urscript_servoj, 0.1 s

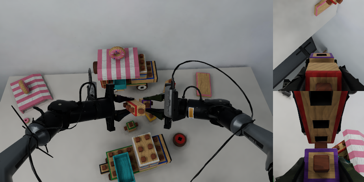R joints 13 95 -51 -83 -54 8, 341 -37 205, 33 89 -31, 75 -5 66, 31. L joints -17 92 -56 -88 44 -21, 337 22 213, 34 -84 -42, 74 -4 67, 31. Camera 14 15 800, 54 -3 -84, -5 -100 0
servoj([0.2247, 1.6561, -0.8900, -1.4418, -0.9427, 0.1395]) # right
rq_move(175) # right
servoj([-0.3031, 1.5989, -0.9841, -1.5360, 0.7743, -0.3592]) # left
rq_move(175) # left

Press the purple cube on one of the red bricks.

servoj([0.2279, 1.6532, -0.8972, -1.4446, -0.9394, 0.1496]) # right
rq_move(255) # right
rq_move(255) # left
